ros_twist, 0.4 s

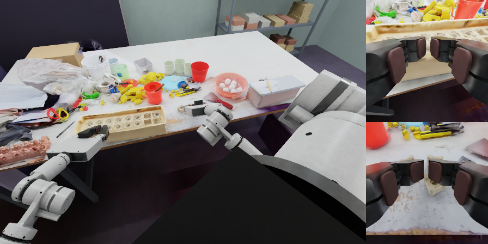R 593 -595 59, 71 -33 -62, -47 -88 -8, 13. L 750 -120 103, 63 -62 -47, -69 -72 1, 22. Base. Head -42 48. Camera 45 -42 785, 50 -45 -74, -67 -74 -1

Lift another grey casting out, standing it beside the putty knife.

right_twist: {linear: {x: -0.001, y: 0.001, z: -0.008}, angular: {x: 0.00, y: 0.00, z: 0.00}}
right_gripper: {position: 0.013}
left_twist: {linear: {x: 0.000, y: 0.000, z: 0.000}, angular: {x: 0.00, y: 0.00, z: 0.00}}
left_gripper: {position: 0.022}
cmd_vel: {linear: {x: 0.000, y: 0.000}, angular: {z: 0.000}}
head: {pan: 0.00, tilt: 0.00}
